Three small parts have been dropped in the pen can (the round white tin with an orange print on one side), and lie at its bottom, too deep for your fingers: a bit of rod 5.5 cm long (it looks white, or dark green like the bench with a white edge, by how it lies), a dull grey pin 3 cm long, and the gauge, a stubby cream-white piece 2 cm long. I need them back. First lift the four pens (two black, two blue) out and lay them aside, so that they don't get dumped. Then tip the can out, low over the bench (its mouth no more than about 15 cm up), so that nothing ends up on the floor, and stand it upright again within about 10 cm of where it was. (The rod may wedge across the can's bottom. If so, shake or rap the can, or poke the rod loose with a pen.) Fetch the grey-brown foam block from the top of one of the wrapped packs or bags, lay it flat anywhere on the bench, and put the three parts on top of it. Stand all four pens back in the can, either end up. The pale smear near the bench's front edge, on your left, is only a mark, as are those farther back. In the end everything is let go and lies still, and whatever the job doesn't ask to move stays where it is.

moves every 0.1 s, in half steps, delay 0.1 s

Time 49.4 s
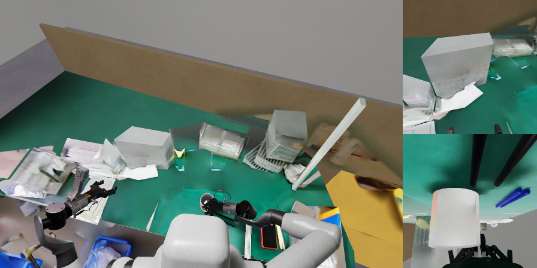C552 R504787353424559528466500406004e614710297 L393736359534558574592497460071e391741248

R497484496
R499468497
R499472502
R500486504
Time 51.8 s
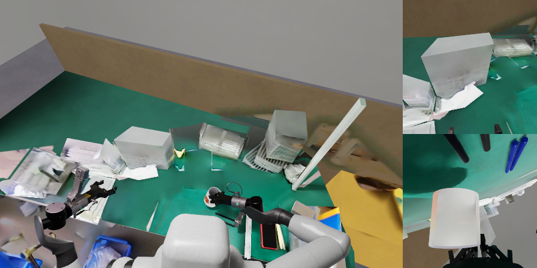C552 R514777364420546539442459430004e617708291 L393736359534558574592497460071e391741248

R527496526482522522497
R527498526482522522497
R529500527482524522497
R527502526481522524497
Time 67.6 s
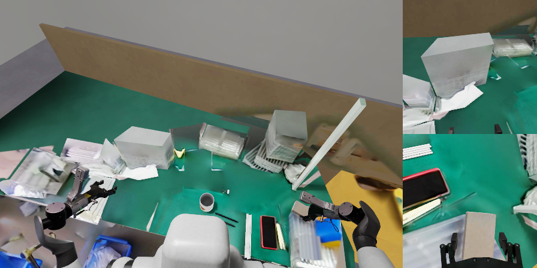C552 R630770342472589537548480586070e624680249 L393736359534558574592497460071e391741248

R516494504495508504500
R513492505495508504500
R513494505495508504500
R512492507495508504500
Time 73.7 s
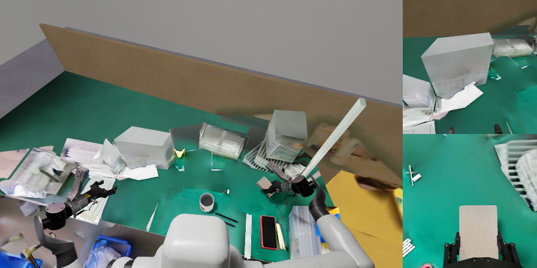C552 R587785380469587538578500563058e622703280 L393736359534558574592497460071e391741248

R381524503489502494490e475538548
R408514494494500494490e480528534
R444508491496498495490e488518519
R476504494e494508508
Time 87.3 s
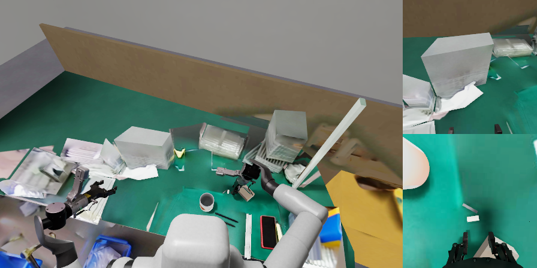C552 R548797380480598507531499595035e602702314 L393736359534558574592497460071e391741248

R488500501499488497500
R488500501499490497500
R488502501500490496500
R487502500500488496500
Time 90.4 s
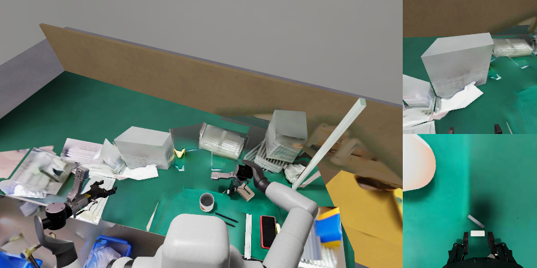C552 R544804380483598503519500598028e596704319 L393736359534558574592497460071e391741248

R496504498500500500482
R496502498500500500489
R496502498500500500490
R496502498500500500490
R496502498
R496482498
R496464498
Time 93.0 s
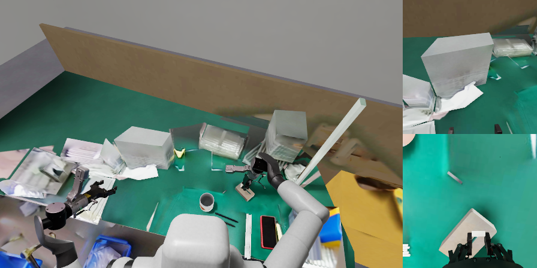C552 R563795386483598504519500598021e602701315 L393736359534558574592497460071e391741248

R499504497
hold
hold
hold
R499502497
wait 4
R498512499
R500524500
R500518500500500500514
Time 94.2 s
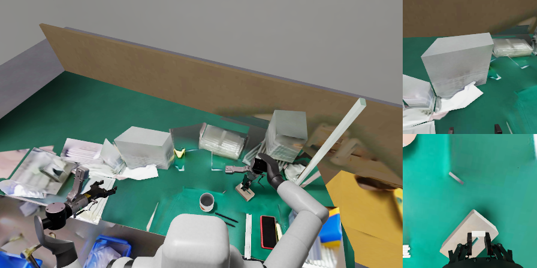C552 R563798385483598503519500598021e602701315 L393736359534558574592497460071e391741248

R500508500500500500511
R499502502500500500508
hold
hold
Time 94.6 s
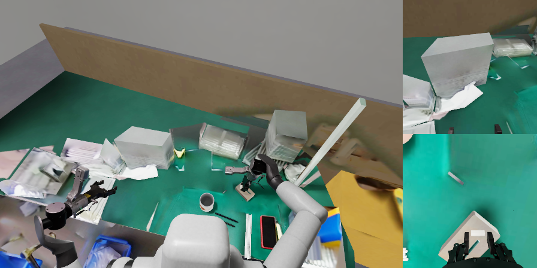C552 R563798385483599503519500598031e602702315 L393736359534558574592497460071e391741248

hold
R500474500
R500448500
R503458504
R503482506
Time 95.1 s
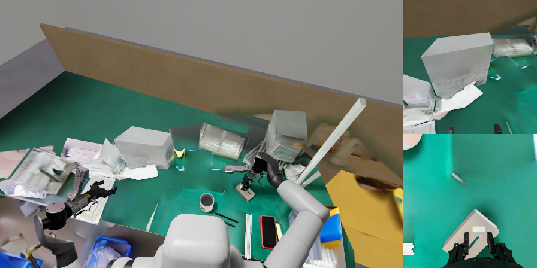C552 R562793385483598503519501598031e602700315 L393736359534558574592497460071e391741248

hold
hold
R488502501501490498500e494500506
R457512500504462493500e475500521
R415524494507428488500e452500540
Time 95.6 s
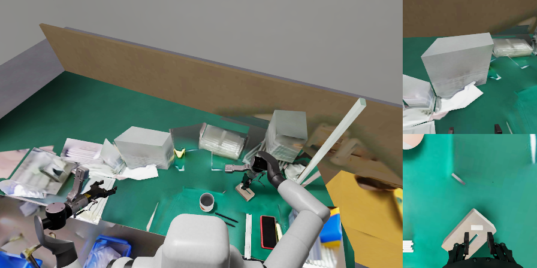C552 R561793385484599503512499599031e601699316 L393736359534558574592497460071e391741248

R393530484507406483500e435500550
R396528474504402480500e429500548
R415524473501414480500e434498540
R447514481500444487500e455498526
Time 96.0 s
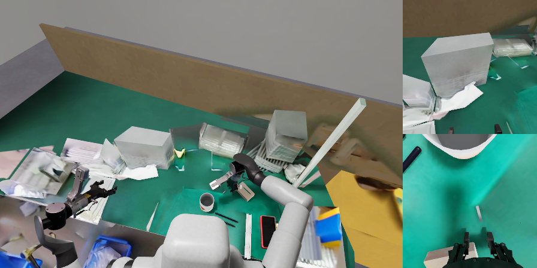C552 R542798382495600500451498587031e590700324 L393736359534558574592497460071e391741248

R480506491499478493500e481498510
hold
hold
hold
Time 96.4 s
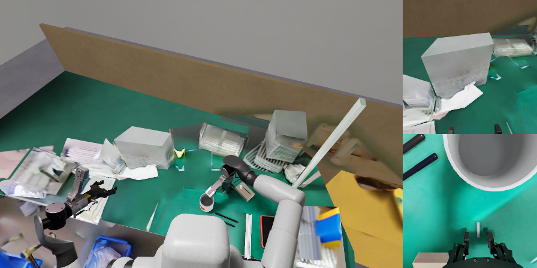C552 R537800381500600499437500578031e585700327 L393736359534558574592497460071e391741248

hold
R502504501500498500488
R501508503500498500488
R501520503502498501491
R499530502
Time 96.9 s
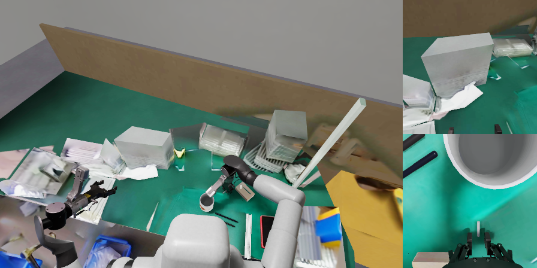C552 R538800381500600500436500577020e585700327 L393736359534558574592497460071e391741248

R499530497e486502506
R499526497e485500508
R502516501501498498490
R499512502500500500491
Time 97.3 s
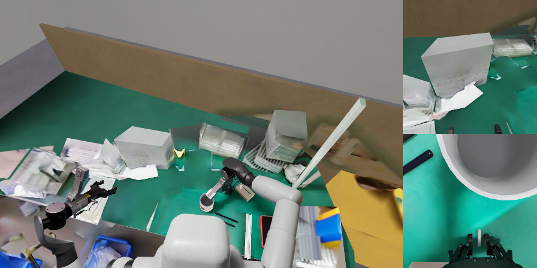C552 R538805381500600500436500577016e583701328 L393736359534558574592497460071e391741248

R501510498498500499486
R500508496498500499491
R500506496
R500506496
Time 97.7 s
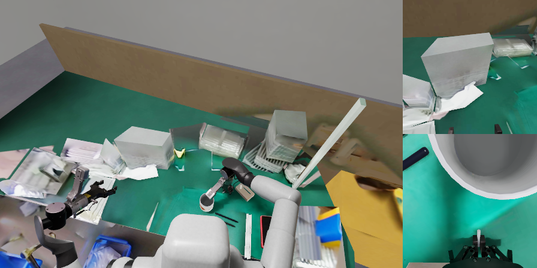C552 R538806382500600500436500577004e582701328 L393736359534558574592497460071e391741248

R500506496
R500506496
R500486496
R500464496
R500450500
R498444504
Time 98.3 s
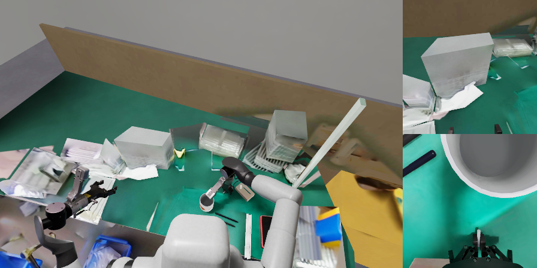C552 R538803381501600499436501577004e583699328 L393736359534558574592497460071e391741248

R496466503
R498486504e502482501
Re499488502
hold
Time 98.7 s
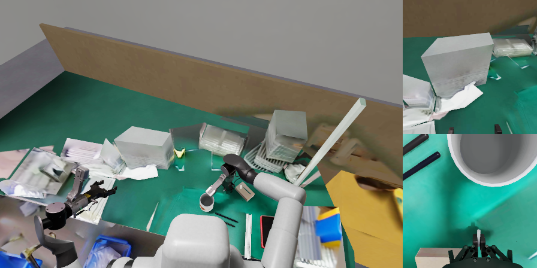C552 R538797381501600499436501577004e584696327 L393736359534558574592497460071e391741248

hold
R496500500
hold
hold
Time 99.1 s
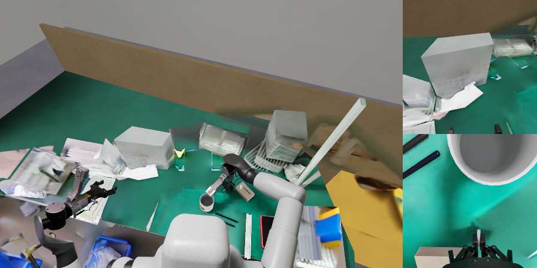C552 R538797381500600500436501577004e585695327 L393736359534558574592497460071e391741248

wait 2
R500498500501504503498e506500497
R502498501503518508498e515500492
R506496506503538515498e530500486
R518494509504554518498e541500479
R532492512502566517498e549502472
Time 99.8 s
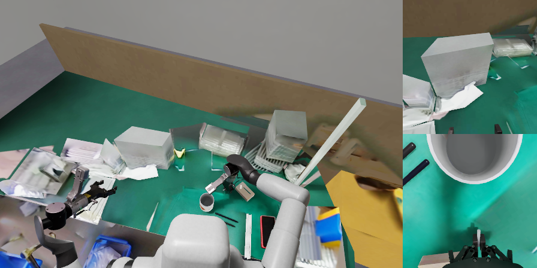C552 R538797382492600503456494590004e589695325 L393736359534558574592497460071e391741248

R547492509501574516498e552502466
R563492501500578513498e555502461
R577494491496578507498e556502457
R584496479492572503498e550502456
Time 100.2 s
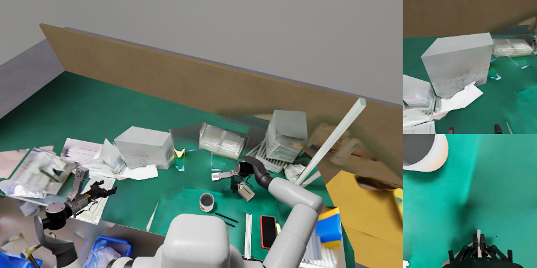C552 R550795382486599509511493599004e599695318 L393736359534558574592497460071e391741248

R582498469489564499498e544502460
R575498465488554496498e538500463
R555498468490540497498e527500471
R534500479494522499498e517500482
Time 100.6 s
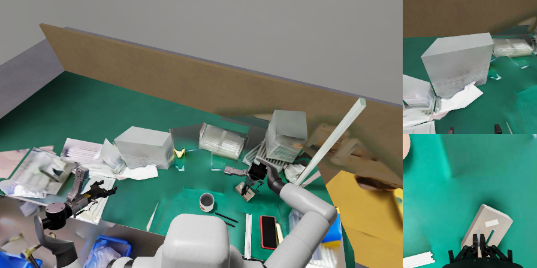C552 R563794377490599506545499589004e606695312 L393736359534558574592497460071e391741248

R515500490498508499498e507502490
R504500497
hold
hold
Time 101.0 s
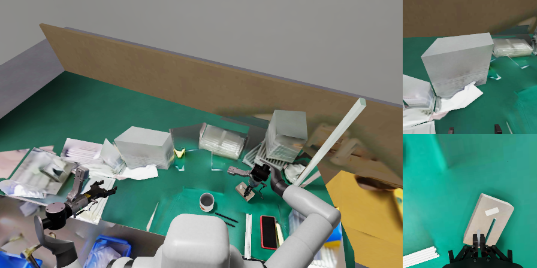C552 R566794375491599505551500586004e608695310 L393736359534558574592497460071e391741248

hold
R500510500
R502520501
R500528500
R500528500
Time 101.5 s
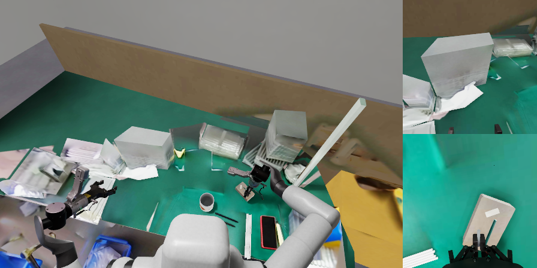C552 R566797375492599506551499586004e607696310 L393736359534558574592497460071e391741248

R498518499499500502514
R498506499499500502509
R498500499500500500506
hold
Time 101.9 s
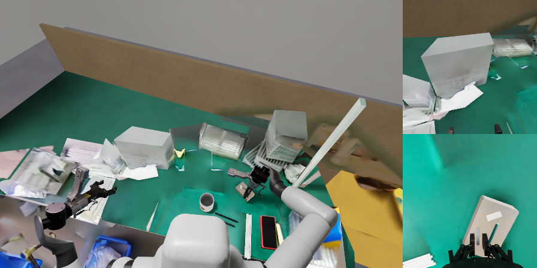C552 R566800375491599505551500586013e607697310 L393736359534558574592497460071e391741248

hold
hold
R499474502
R500450500
R502434505502500501540
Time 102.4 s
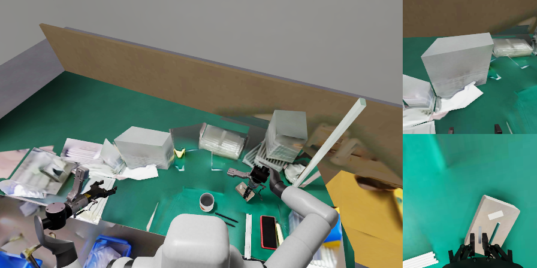C552 R566797374491599505551500586013e607696310 L393736359534558574592497460071e391741248

R503434504500500500540
R503460504500500500529
R503486504501500498509
hold
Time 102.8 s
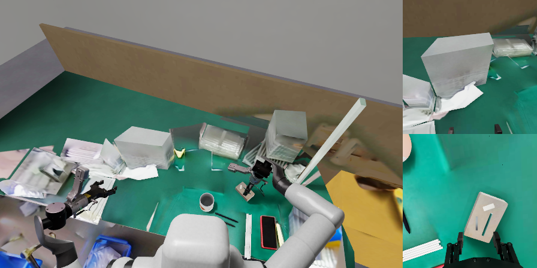C552 R566787375491599505551500586051e609692309 L393736359534558574592497460071e391741248

hold
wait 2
R489508492501498503500e502506496
R452528470502492505500e504524493
R408550438502486513500e507548488
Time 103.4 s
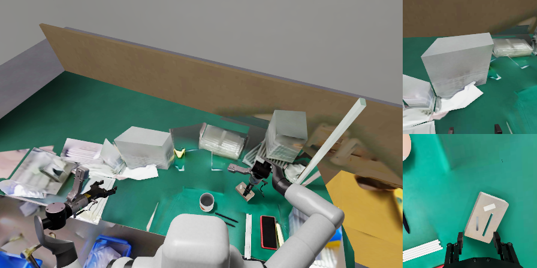C552 R564788374491599506550499587051e609693308 L393736359534558574592497460071e391741248

R374558409504484518500e509564480
R363550391505484521500e510572472
R364532385506486523500e509572466
R380512394506490523500e509564462
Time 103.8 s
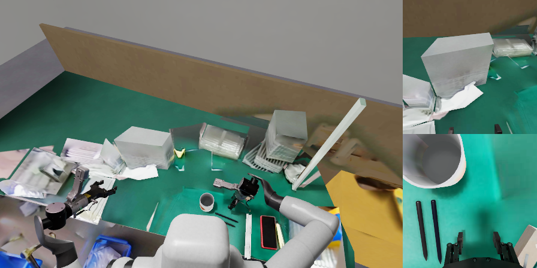C552 R540798359479597510540499591051e610704304 L393736359534558574592497460071e391741248

R411500412504494518500e507550465
R446496444503496511500e505530478
R479498475e503512490
R497498494
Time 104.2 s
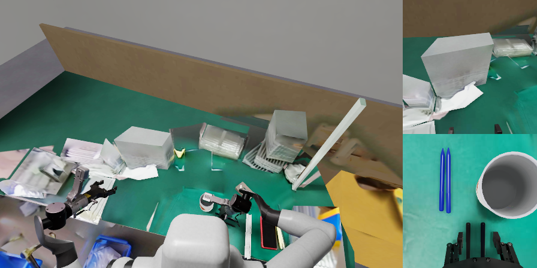C552 R525798344469594512536500593051e611713299 L393736359534558574592497460071e391741248

hold
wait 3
R492518503500504500500
R484536505
R485538499
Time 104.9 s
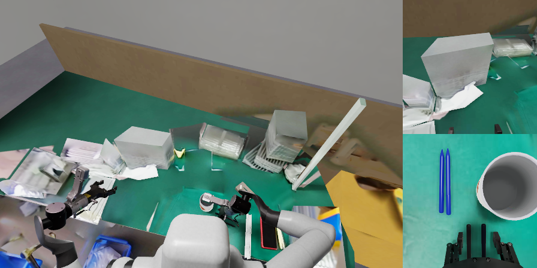C552 R524800345469594513538499593051e611714299 L393736359534558574592497460071e391741248

R494528499
R501520498500500500469
R501514498500500500469
R499508497498500499460e497490510
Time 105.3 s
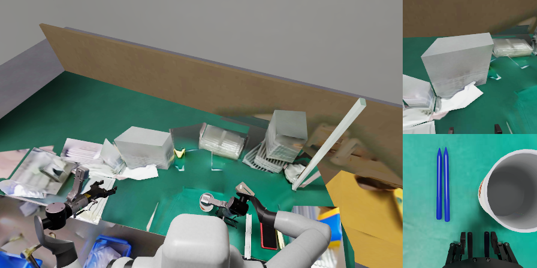C552 R523804345468594514538500592034e609716300 L393736359534558574592497460071e391741248

R499506497498500499475e497490510
R501504498500500500487
R503504499500500500486
R503504499498500499486
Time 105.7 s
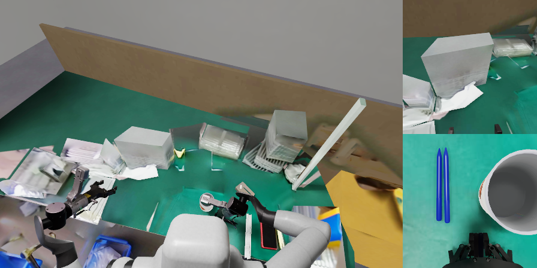C552 R522805345468594513538500592015e609716301 L393736359534558574592497460071e391741248

R503488499
R502472496
R500460500
R498458504
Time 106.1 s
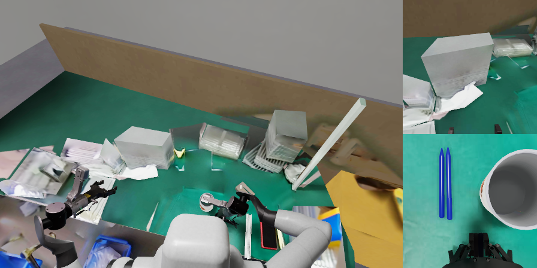C552 R523802344469594512538501592015e609714301 L393736359534558574592497460071e391741248

R500474504
R498488504e502486505
Re502488505
hold
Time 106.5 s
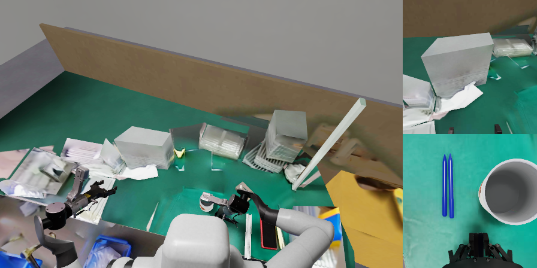C552 R523798344469594512539501592015e610712301 L393736359534558574592497460071e391741248

hold
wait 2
R495486504503500504490
R490470506505500507490
R483434516508502515490
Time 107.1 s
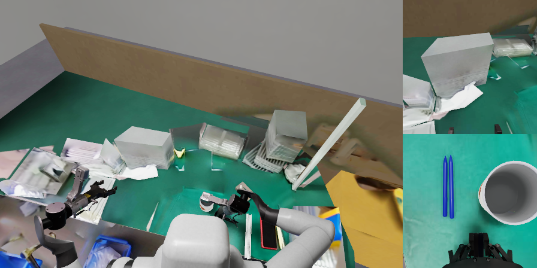C552 R522796344467594513538500592016e611711301 L393736359534558574592497460071e391741248

R474406523511502522490
R466396534514504525490
R461402540512506529490
R453414554512506533490e505482498
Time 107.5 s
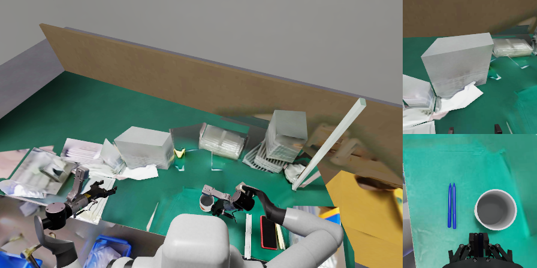C552 R515777350451585521541501591016e614707298 L393736359534558574592497460071e391741248

R451426562509508534490e499490506
R453440563508508536490
R449444561507506538490
R459460548508504536490
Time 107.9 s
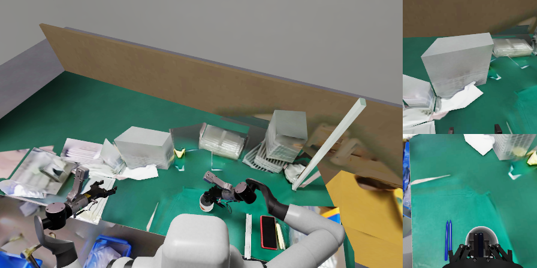C552 R504763362432567529544506589016e614707298 L393736359534558574592497460071e391741248

R466466539513502536490
R482482522516500533490
R489490512517498532490
R497500505517496532490
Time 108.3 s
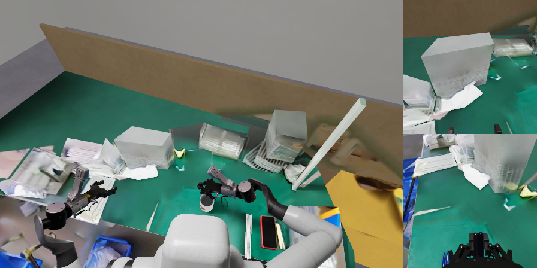C552 R499756368419547535543506590016e614710297 L393736359534558574592497460071e391741248

R499504502517496532490
R501510498518496530490
R498508499518496530490
R500520496515496524490
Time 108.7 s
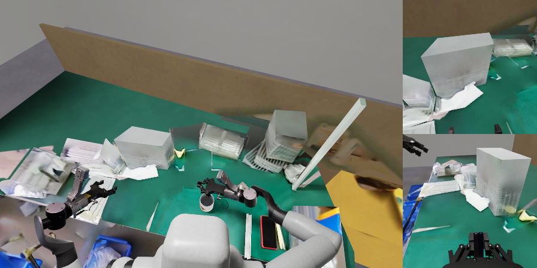C552 R498754369410521538539502592016e614715294 L393736359534558574592497460071e391741248

R503532495511496517490
R508550493504498509490
R513560493500498504490
R515566490
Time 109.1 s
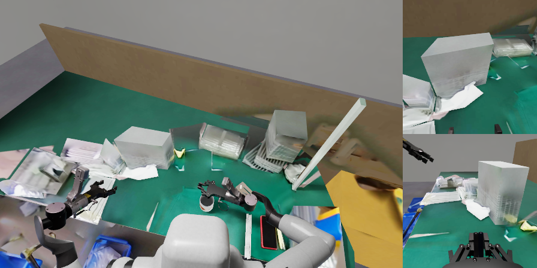C552 R499760369407507537537500593016e611721294 L393736359534558574592497460071e391741248

R514568491
R512558490
R508544493
R503524495500500500518
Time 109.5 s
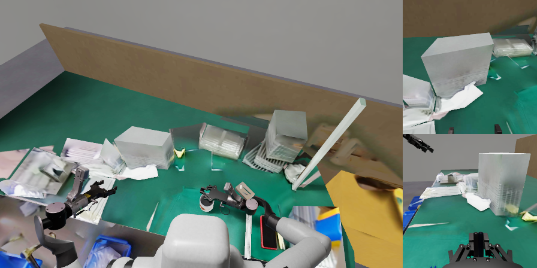C552 R502771368407507537537500593016e609725293 L393736359534558574592497460071e391741248

R500512496500500500518
R499506497500500500515
R499504497
R499504497
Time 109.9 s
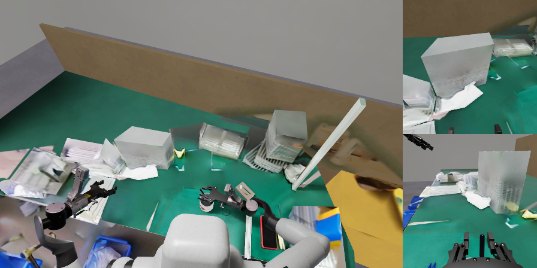C552 R502773368407507537537500593032e608726293 L393736359534558574592497460071e391741248

R499504497
R499504497
R511486483
R525468470
R535458464
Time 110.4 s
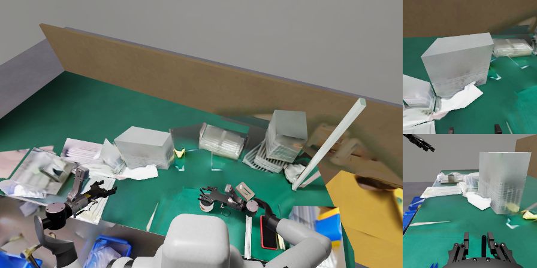C552 R503771366407506537537500593032e610724292 L393736359534558574592497460071e391741248

R536456467
R521472482
R509488496
hold
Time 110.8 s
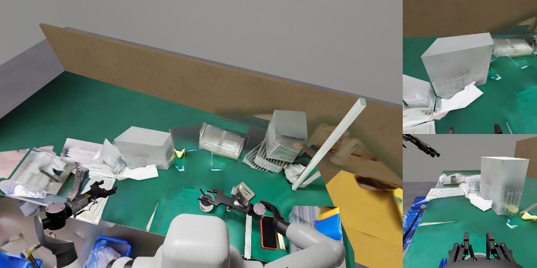C552 R508765360407507537537500593032e616718286 L393736359534558574592497460071e391741248

hold
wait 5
R491502491497498492500
R483506480494498486500
R469506468491498475500
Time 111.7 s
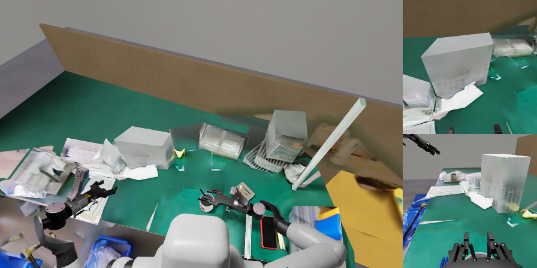C552 R507765359408511537537500593032e616717286 L393736359534558574592497460071e391741248

R462512457486500466500
R453504457487500464500
R451504460489498465500
R451506465489498465500
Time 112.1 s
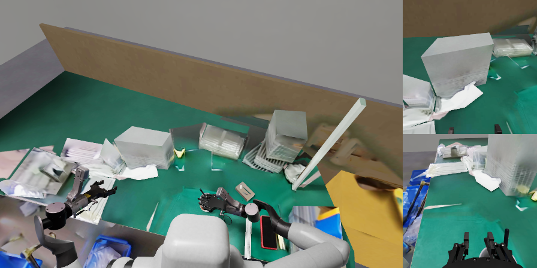C552 R501768352414537535538500593032e617714287 L393736359534558574592497460071e391741248

R453512469489498465500
R459522474489498465500
R468532479486498466500
R477544483486500466500
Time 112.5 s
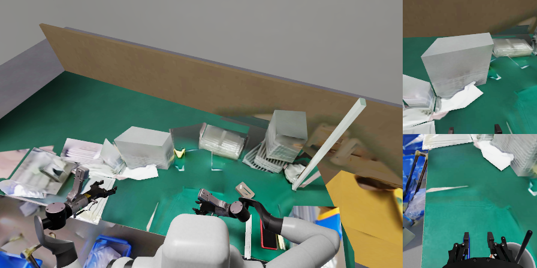C552 R494773347427562530538499592032e612715295 L393736359534558574592497460071e391741248

R481552488486500466500
R485558490485500465500
R488554493486500467500
R488534496492500480500
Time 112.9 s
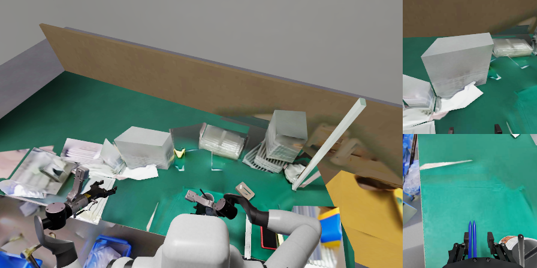C552 R491784344446581523539500592032e603720306 L393736359534558574592497460071e391741248

R492528498494500486500
R496530495491500482500
R493528496492500485500e462490537
R491522500495500488500e470480536
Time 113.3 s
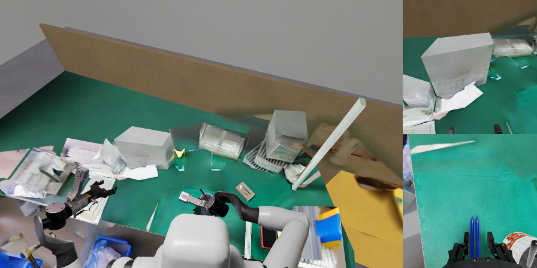C552 R490790343457589518539501592032e595723312 L393736359534558574592497460071e391741248

R500518504498500487500
R500516500497500489500
R497518496496500491500
R496518498496500491500e476474528
